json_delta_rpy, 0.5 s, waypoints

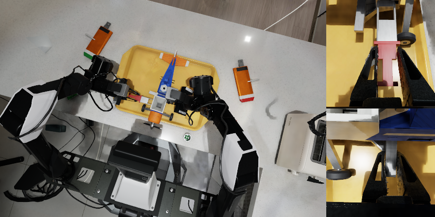R 383 -39 40, 2 62 -79, 100 -3 0, 13. L 347 106 57, 1 -84 -54, -100 -1 0, 22. Camera 275 -35 810, 8 3 -100, 29 -96 -1

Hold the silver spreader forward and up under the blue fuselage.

{"right": {"position": {"x": 0.1, "y": 1.6, "z": -0.1}, "rotation": {"roll": 0.5, "pitch": -0.1, "yaw": -0.1}, "grip": 0.00}, "left": {"position": {"x": -1.1, "y": -10.4, "z": 0.1}, "rotation": {"roll": -0.4, "pitch": 0.1, "yaw": -0.6}, "grip": 0.00}}
